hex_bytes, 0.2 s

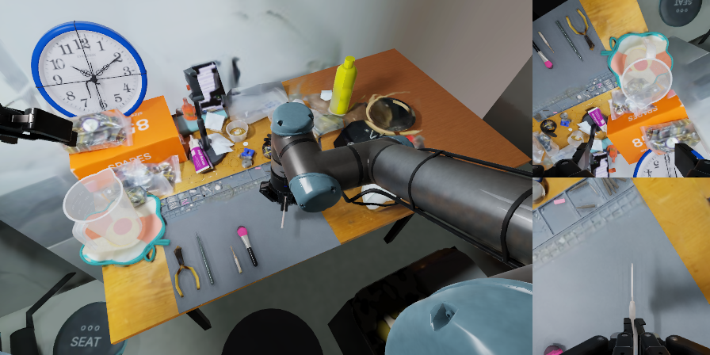R 40 688 396, 0 100 0, 99 0 -15, 6. L -342 340 316, 2 88 47, -100 0 6, 88. Camera 752, -1 82 58, 100 1 0

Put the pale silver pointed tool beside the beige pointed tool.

8058007F9800800800FED800800800800800800000
